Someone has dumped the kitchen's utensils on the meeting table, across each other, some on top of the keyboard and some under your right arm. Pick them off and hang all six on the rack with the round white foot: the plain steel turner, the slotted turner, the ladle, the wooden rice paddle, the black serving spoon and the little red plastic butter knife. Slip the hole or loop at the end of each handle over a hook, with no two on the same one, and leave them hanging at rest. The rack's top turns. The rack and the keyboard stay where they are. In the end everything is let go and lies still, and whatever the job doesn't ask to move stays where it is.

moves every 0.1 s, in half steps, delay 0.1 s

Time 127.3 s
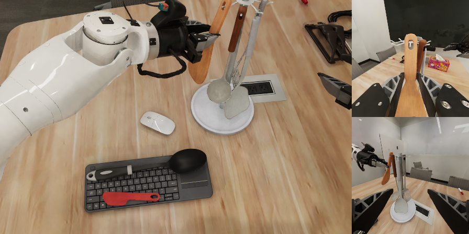C557 R576616355438517576577500563082e622573234 L518613379584529547549499413026e420592282

L517514510506496489490
L519508509508494485490
L518510503508486487490
L519508495508480489490
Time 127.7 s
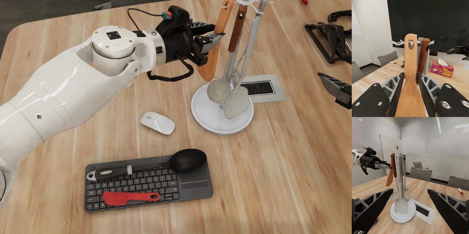C557 R576616355438517576577500563082e622573234 L521615381583519553554500416026e422596282

L518504488510478489490
L518506488510476487490
L520506489508476489490e505540495
L520506489507476491490
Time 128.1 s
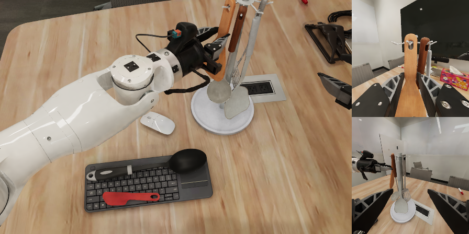C557 R576616355438517576577500563082e622573234 L523616381573508568569500427026e421602281

L520502489505476493490
L518502488503474496490
L516500488502472498490
L518502486500474500490
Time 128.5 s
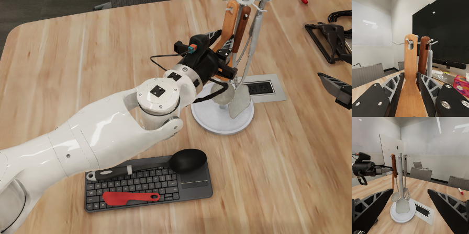C557 R576616355438517576577500563082e622573234 L525616380559503581581500441026e424607282

L518504486500474500490
L516504488500472500490
L516506490498474500490
L515504492500476502490e551522507
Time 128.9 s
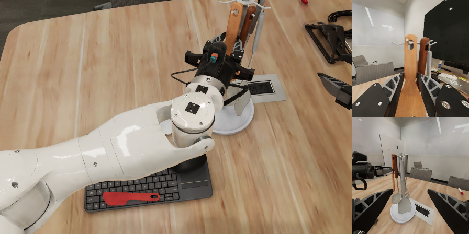C557 R576616355438517576577500563082e622573234 L528616378538502593593499462026e434610284

L511502495500476502490e552522505
L510504497498478500490
L506502501500488500490
hold
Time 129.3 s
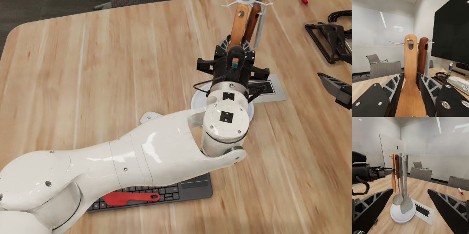C557 R576616355438517576577500563082e622573234 L530616377523502597597499477026e443613286

hold
hold
hold
L498500500500498500514
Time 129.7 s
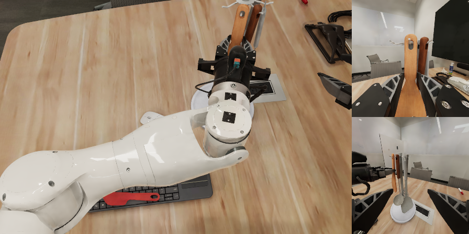C557 R576616355438517576577500563082e622573234 L530616377522502598598499478026e444613286

L498500500500500500510
L502500498500500500507
hold
hold
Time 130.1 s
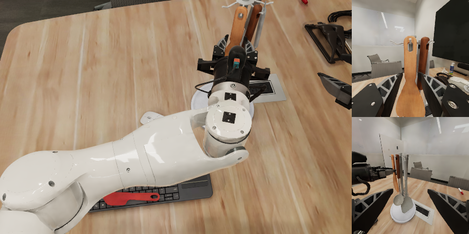C557 R576616355438517576577500563082e622573234 L530616377521502598598499479035e444613286

hold
L495502481
L489502462
L487512450495506505540
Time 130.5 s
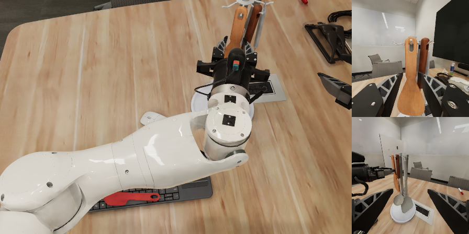C557 R576616355438517576577500563082e622573234 L529616375520502598598499480035e443614285

L485518447491508509540
L480534453486512514532
L480546457481518520514
L475550462478518525505
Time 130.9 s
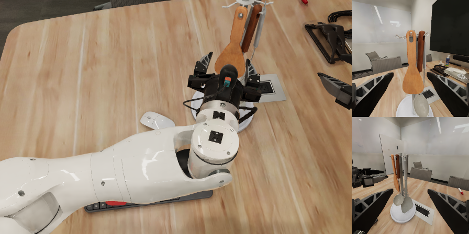C557 R576616355438517576577500563082e622573234 L525622365527513596596505473079e433614283

L477546462478520525500e450494483
L475548464480520525500e450494481
L471550466480520525500
L473548466482522528500
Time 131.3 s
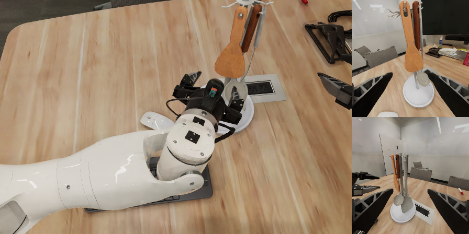C557 R576616355438517576577500563082e622573234 L519634358535534587589518457082e422612279

L468546467484520528500
L466546467484520526500
L466546469482522526500
L464546469484522528500
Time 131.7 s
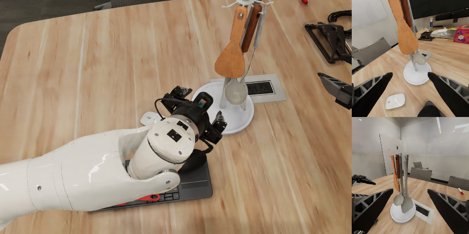C557 R576616355438517576577500563082e622573234 L512644351539552576576528441082e414606276

L462544470484522528500e474474486
L460544468484522528500
L458544470486522528500
L456544468484522528500
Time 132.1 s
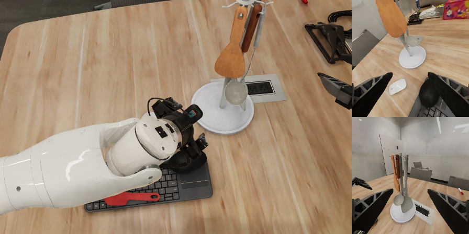C557 R576616355438517576577500563082e622573234 L504655344538569561558534426082e409600274

L454542467484522528500
L452540469486520526500e494438499
L450542467484520526500e500434502
L468520483492512517500
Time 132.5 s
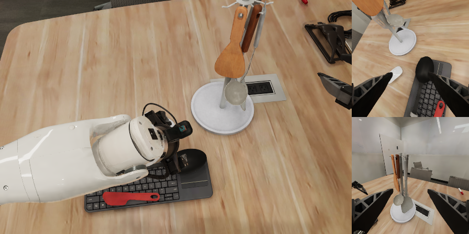C557 R576616355438517576577500563082e622573234 L494664336532583546538533414082e407591273

L470520482490512515500
L460532466485518522500
L465524479490512517500e512456504
L469522477490512515500e514454504
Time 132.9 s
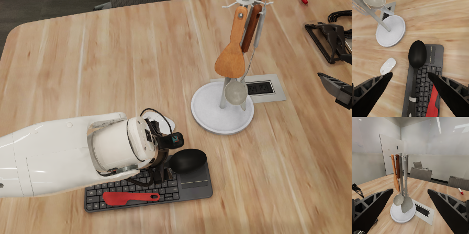C557 R576616355438517576577500563082e622573234 L487670331525590535524529407082e407583273

L456528466485516520500
L465522473488512516500
L467520473488512514500
L463524464484514516500
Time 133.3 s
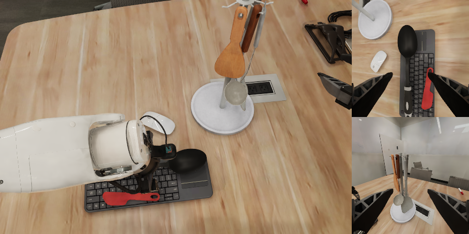C557 R576616355438517576577500563082e622573234 L480675324517596524511522403082e410576274

L465522465486512514500e520466505
L473516474490508511500e520468505
L477512477491506509500
L483510477491506507500
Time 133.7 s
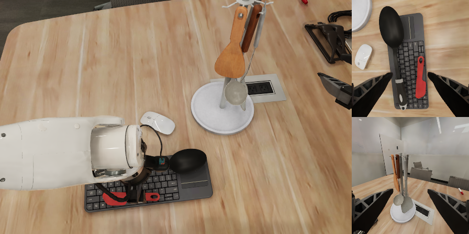C557 R576616355438517576577500563082e622573234 L474680317510599513502513401082e413571274

L486506484493504505500
L490506488495504505500
L491504491495504503500
L491504491495502503500
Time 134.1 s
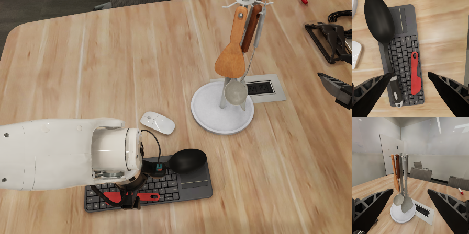C557 R576616355438517576577500563082e622573234 L471682314506600508499508400082e414570275

L489504492497502504500e514484504
L489504492497502504500e516482504
L493502495497502504500
L497500495
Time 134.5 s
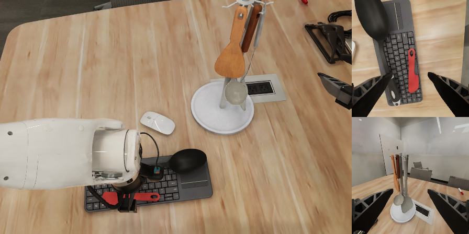C557 R576616355438517576577500563082e622573234 L469683312504600505497505400082e416568275

hold
hold
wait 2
L500528500502500502460
L500558502505498505460
